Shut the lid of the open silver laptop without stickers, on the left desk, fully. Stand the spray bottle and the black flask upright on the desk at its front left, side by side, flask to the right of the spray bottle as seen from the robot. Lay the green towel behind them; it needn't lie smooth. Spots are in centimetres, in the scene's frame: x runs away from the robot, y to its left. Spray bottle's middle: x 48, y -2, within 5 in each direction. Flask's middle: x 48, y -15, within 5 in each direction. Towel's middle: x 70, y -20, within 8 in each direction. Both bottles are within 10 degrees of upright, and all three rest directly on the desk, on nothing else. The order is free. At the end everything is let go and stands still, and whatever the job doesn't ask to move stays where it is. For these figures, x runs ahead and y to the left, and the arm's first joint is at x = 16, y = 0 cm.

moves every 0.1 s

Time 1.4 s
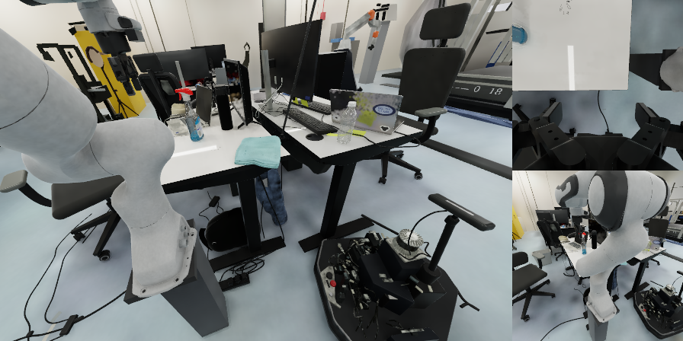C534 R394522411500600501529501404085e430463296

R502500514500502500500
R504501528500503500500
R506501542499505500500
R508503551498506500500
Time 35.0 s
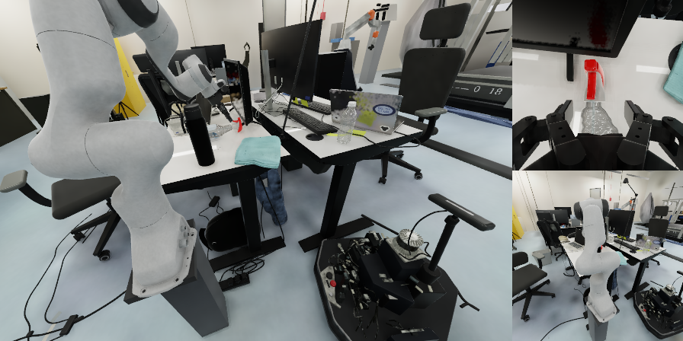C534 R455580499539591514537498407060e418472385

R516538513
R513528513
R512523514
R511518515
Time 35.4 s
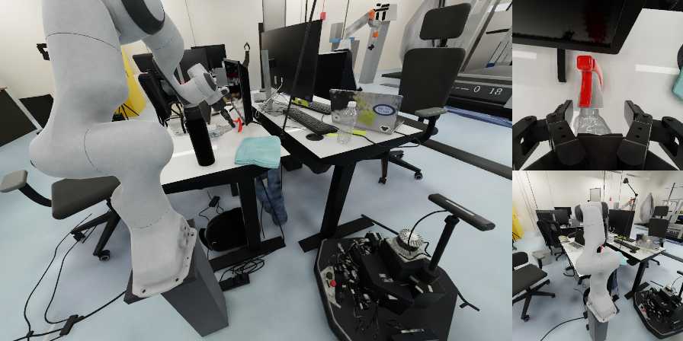C534 R458588499539591513537498407060e418475388

R511516516503500500500
R511515516503500500500
R510514516
R510514516
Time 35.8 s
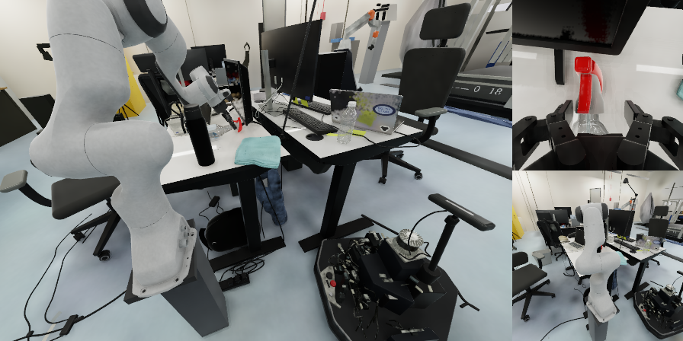C534 R459591499539591514537498407060e419476390

R509515516
R509515516
R509514515
R508511515503500500460
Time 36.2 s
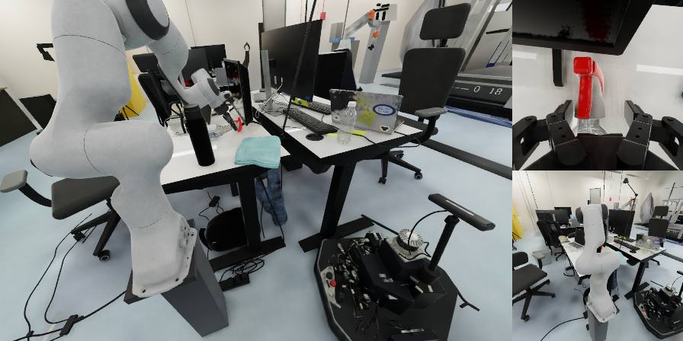C534 R460593500539591514537498407058e419478391

R507509514503500500460
R506507514503500500460
R506506513502500500460
R506506513502501500462
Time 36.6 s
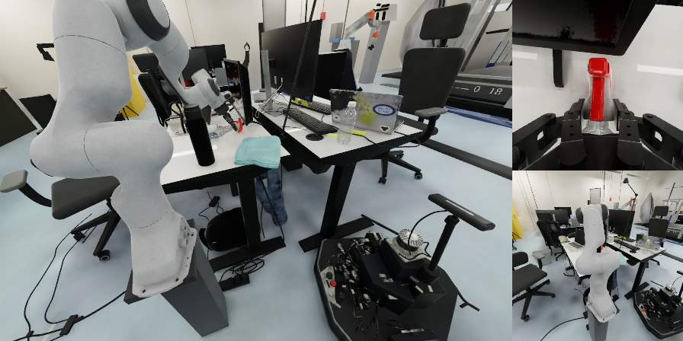C534 R460594501539591514538498407032e419478392

R506506512502501500468
R505506511502501500468
R504506509502500500468
R502506505
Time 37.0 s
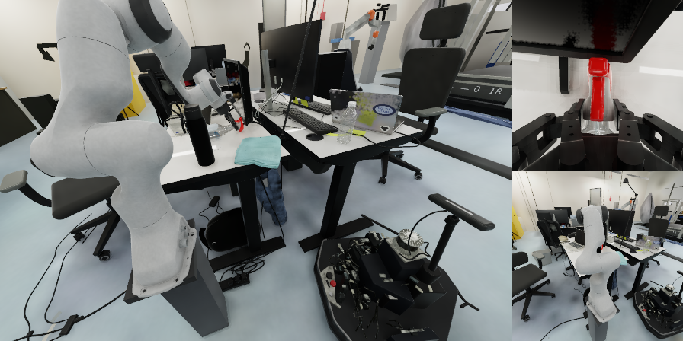C534 R462594503539591516538500407032e420480393

R500506502
R499506499
R499506499
R499505498
R498505498
R498505498
R498505498
R498505498
R498505498
R498505498
R498505498
R496497497501501497490
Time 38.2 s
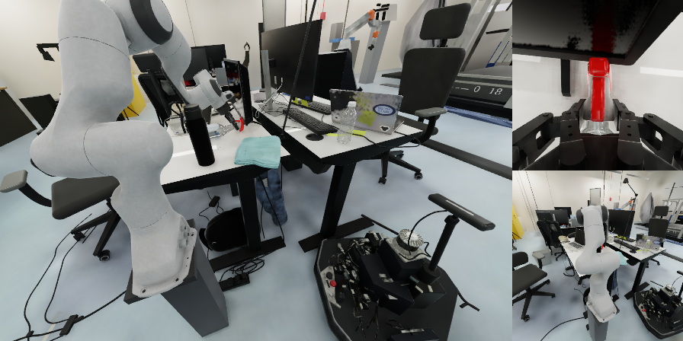C534 R462594504540590516537500407031e419480393

R495489497502501493490
R492480496504500489490
R490471495505500487490
R487463491506500484490
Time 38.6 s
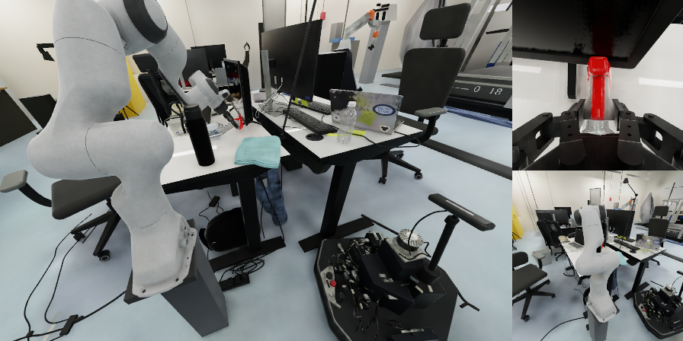C534 R462592505547586519538500407031e416480393

R485457487507500483490
R482451482508501481490
R480449478508502481490
R477447475509502479490
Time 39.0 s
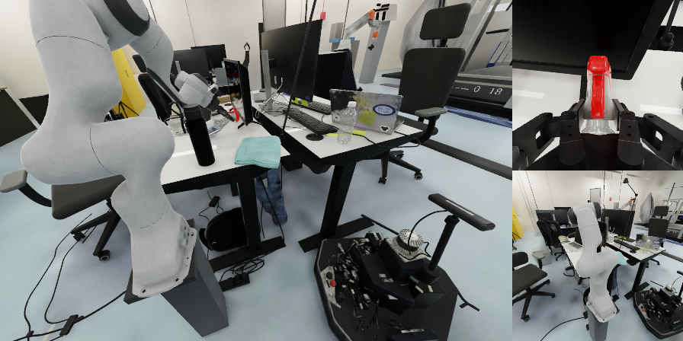C534 R457579506565571527539500408031e407476389

R474446473509502478490
R471448471510502477490
R469449469510502477490
R468452468510502476490
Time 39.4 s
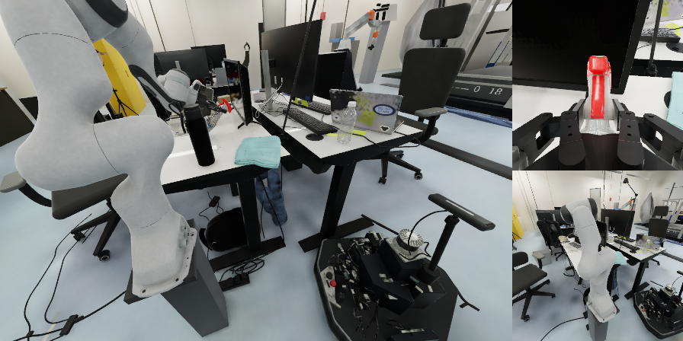C534 R448566503580550533539500408031e398473382

R467455468510502476490
R466459468510502476490
R465462468510501476490
R464466468510501476490
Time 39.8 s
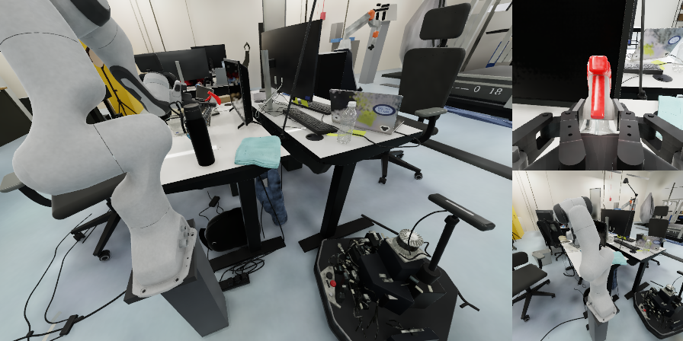C534 R436555497590524536538499407031e391472377

R464469469510501476490
R475478475508501482490
R474481477508501482490
R473482477508501481490
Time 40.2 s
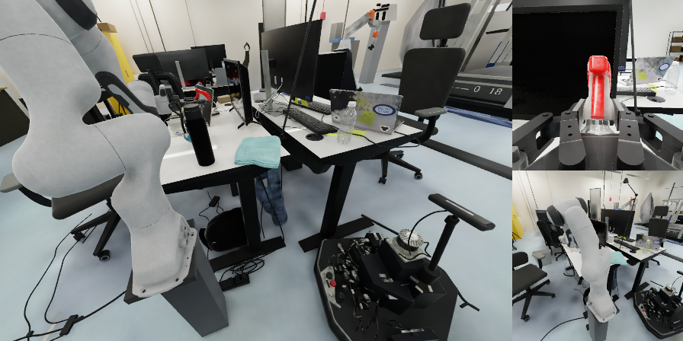C534 R425548492593504538538500407031e383474374

R478484479506501483490
R474485474506501483490
R472485470506501483490
R470484466507501482490
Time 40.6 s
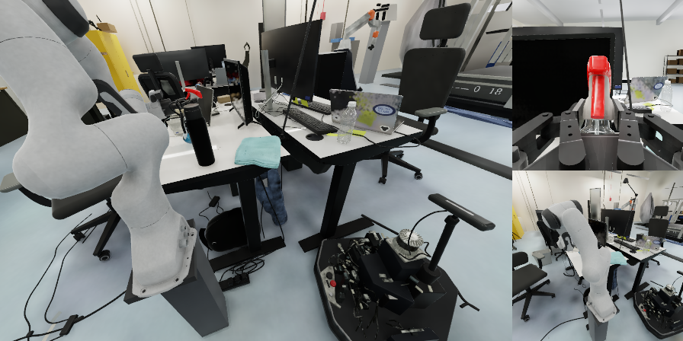C534 R417545486592487537537500407031e377477373

R469484460506501483490
R470483456506501483490
R472482453506502484490
R482484461505502488490
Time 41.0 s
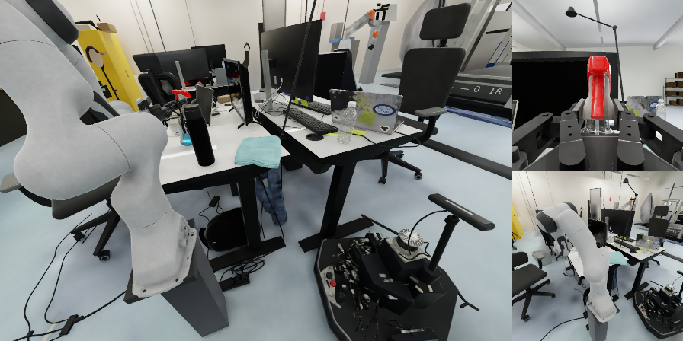C534 R406543477588470536538499407031e371480370

R489484458504503491490
R494484452503505493490
R496484444503506493490
R498485451503505495490
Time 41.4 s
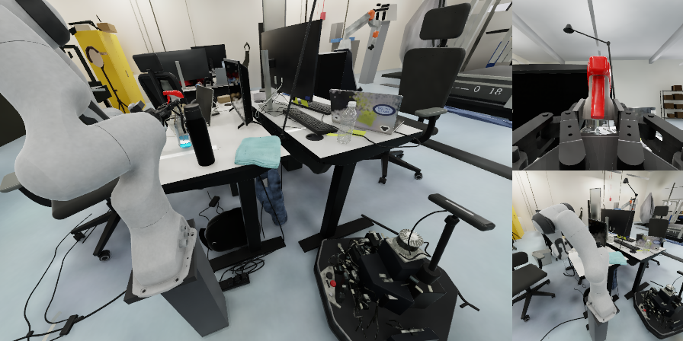C534 R402541469586463534536499407031e368480367

R500486448502505497490
R503486445501505499490
R505485439501505500490
R505485447501504501490
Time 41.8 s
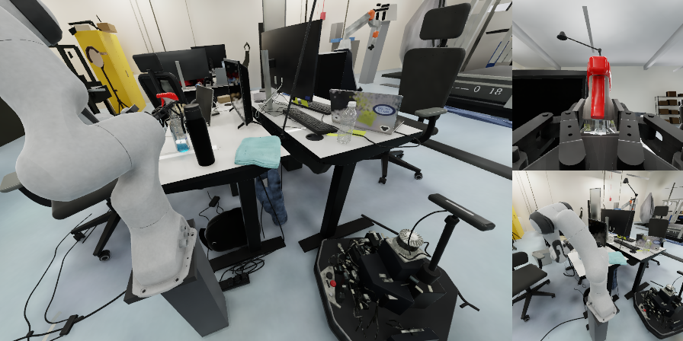C534 R400541456586458531533499406031e367479363

R505485445500504501490
R506486443500505501490
R506487438500505501490
R506487447500504501490
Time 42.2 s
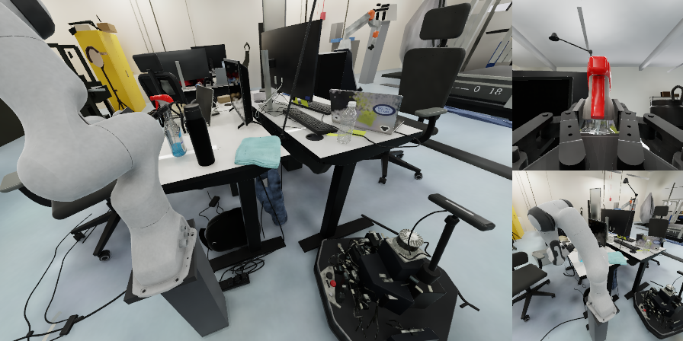C534 R400541444586458528531500405031e369475359

R505487446500504501490
R506487444500504501490
R506487441500505501490
R505488438500504501490
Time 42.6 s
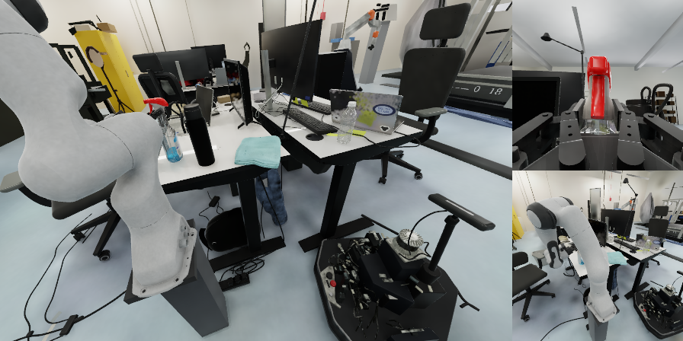C534 R399541433587458526528500404031e370473355

R505487440500504501490
R506487450500503501490
R507489456500503500490
R508491461500503500490
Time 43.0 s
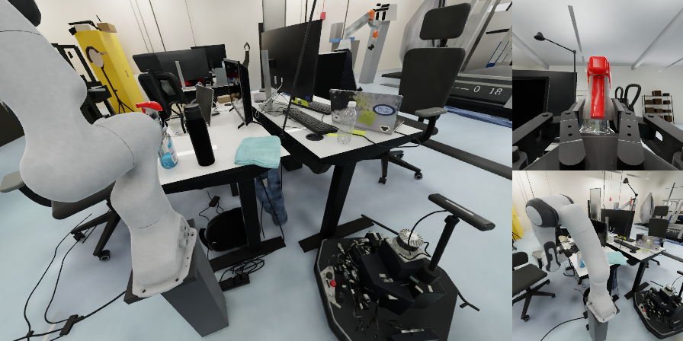C534 R398542420588459524526500403031e372471351

R508491466500503500490
R507494472
R507496477
R507499480
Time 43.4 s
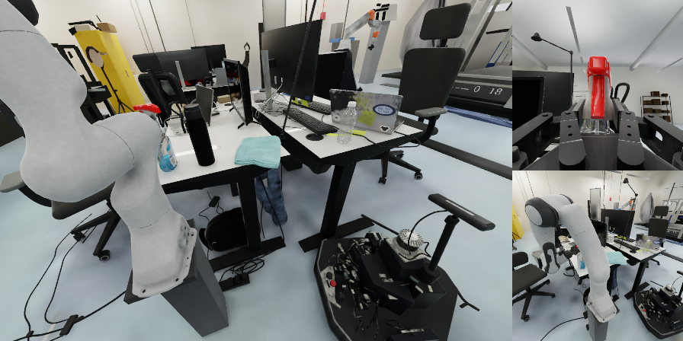C534 R398543416588458523526501403031e372470350

R508502482
R508505483
R508507483
R507509484
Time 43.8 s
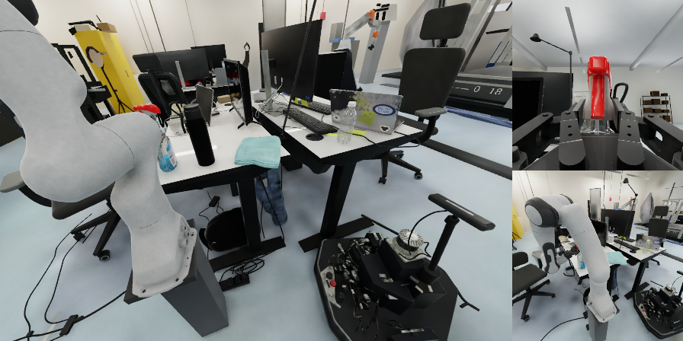C534 R398543416588458523526501403031e372470350

R507510484
R507512484
R508512484498502501490
R508512485498502501490
R508512485498502501490
R508512485498502501490
R508512485498502502490
R508512485498502502490
R508512485498502502490
R508512485498502502490
R506510487498502502490
R504509488498502502490
R502507490498502502490
R500506491498502502490
R498505492498502502490
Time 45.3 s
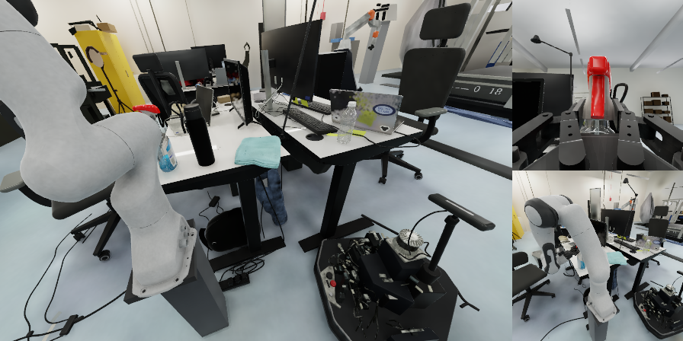C534 R398543416588458523526502403031e371471350

R499505492498503501540
R500505492498503501540
R501504491497503501540
R502502491498503501540
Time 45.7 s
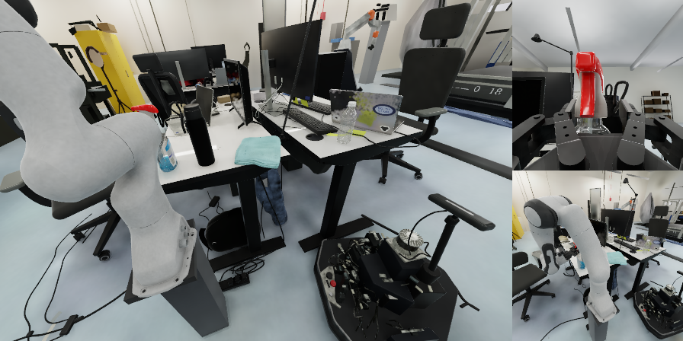C534 R397544416588458523526501403053e370471351

R503500491498503501536
R503498493498502500527
R502497496499501500519
R502496497499501500510
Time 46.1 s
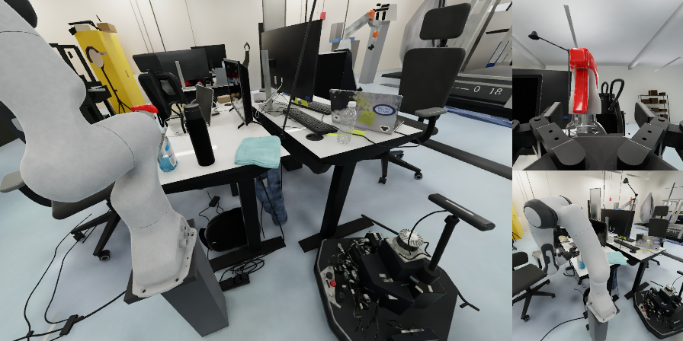C534 R397545414589459522524501403084e370472350

R502496498
R502496498
R502496498
R502497498
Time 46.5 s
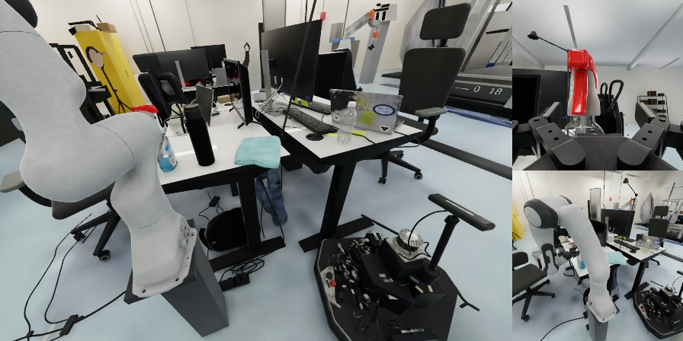C534 R397544414589459521524500403085e370471351

R501498499
hold
hold
hold
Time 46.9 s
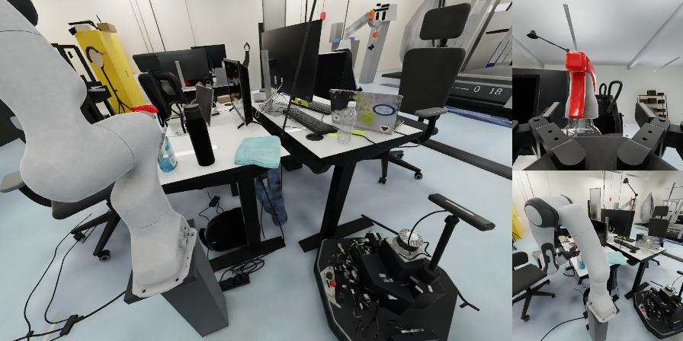C534 R398544414589459521523500403085e371471350

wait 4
R485499501
R470497502
R471497502
R462497502
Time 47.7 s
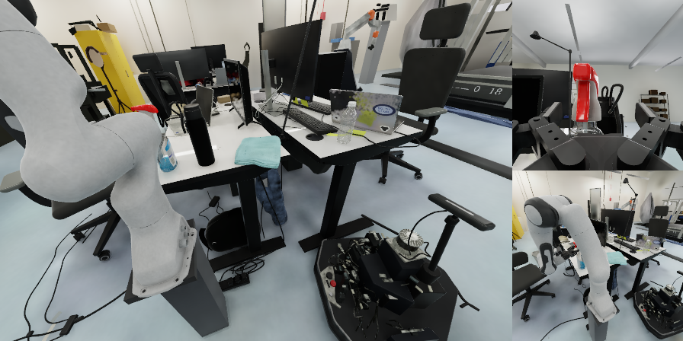C534 R393542414589460523525500403085e371471350

R457497501500501501500
R451497499500501501500
R447497506500502505500
R447496513500502507500
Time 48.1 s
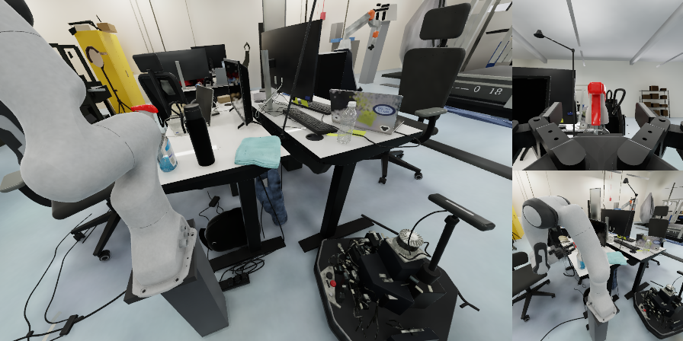C534 R383540414590463524525499403085e369472349

R449496519500503509500
R463496530500503511500
R475498539500504513500
R486500548500504514500
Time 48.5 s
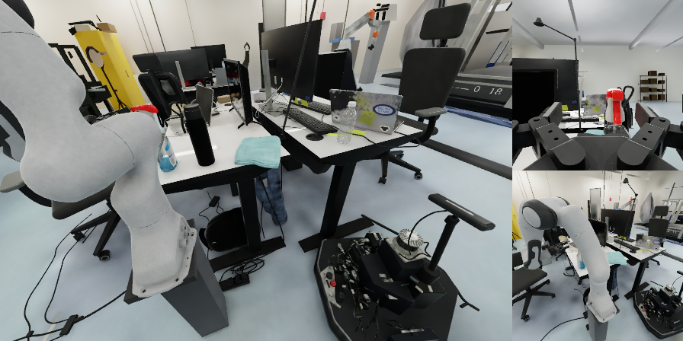C534 R371537421595476522523501403085e369472350

R493503543500503511500
R496503546500502512500
R495502549499500512500
R494501553499499514500
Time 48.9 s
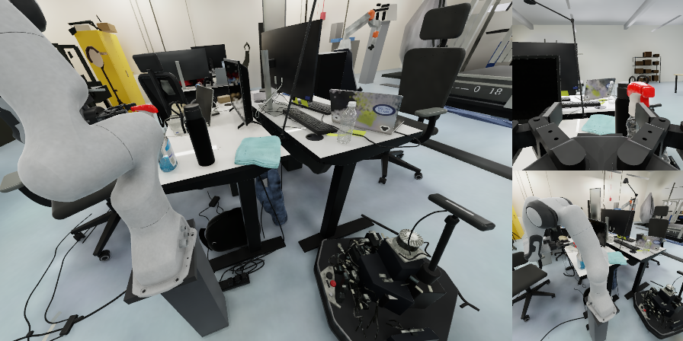C534 R372537433598490519519503402085e370472354

R494500543499499511500
R500500543499500513500
R505502545499500515500
R506503542499499515500
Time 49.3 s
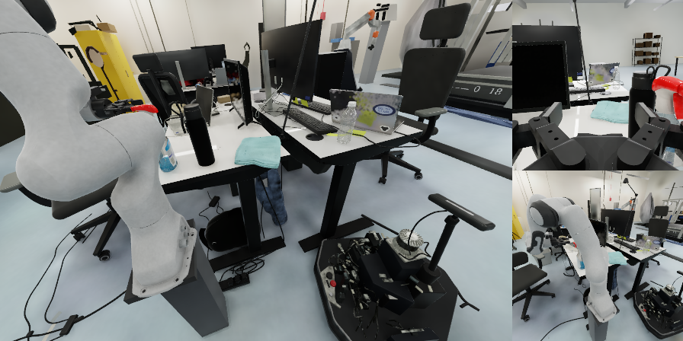C534 R373537445598503518518504402085e373472358

R515504540499500518500
R522507537498501521500
R521508529498501519500
R527510523498501520500
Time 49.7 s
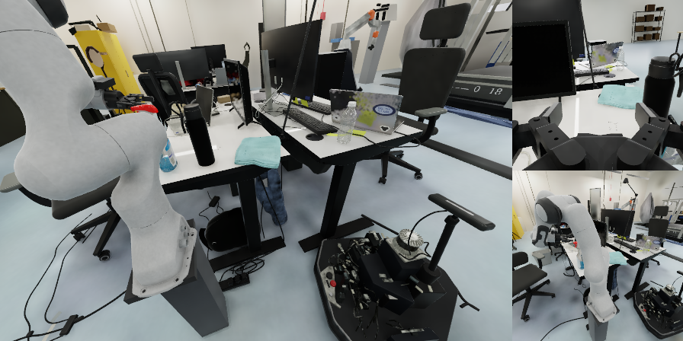C534 R379538454597519517516506401085e378470361

R532512518498501520500
R531514514498500519500
R536516511498500520494
R539518510498500521494
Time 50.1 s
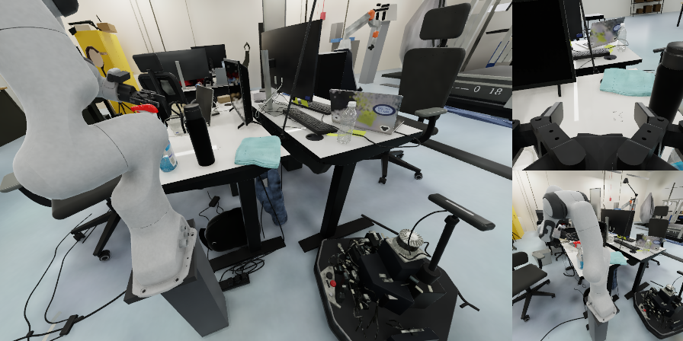C534 R390541461592538514512507401081e388465361

R537517509498500520500
R539517509497500521500
R539517509497500521500
R536517508498500520500
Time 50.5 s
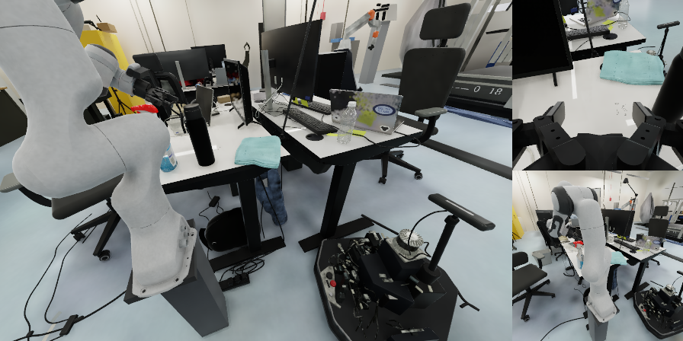C534 R403544465583555512509507401079e398460359

R537517509498500521500
R537518509498500521500
R535517509498500520500
R537517508498500520493
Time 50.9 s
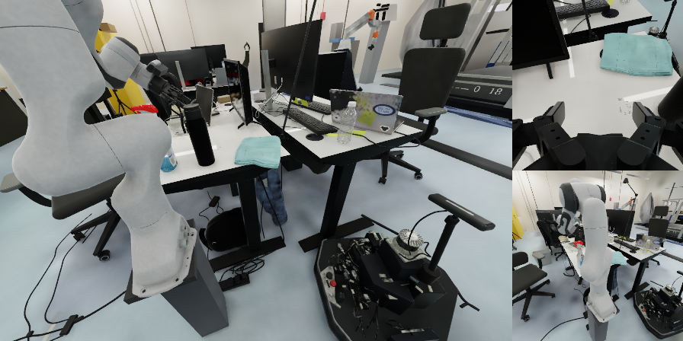C534 R414547468573568510507507400079e405458358

R538518507498500520493
R540519507498500520500
R528515505499500515500
R529515504499500514500
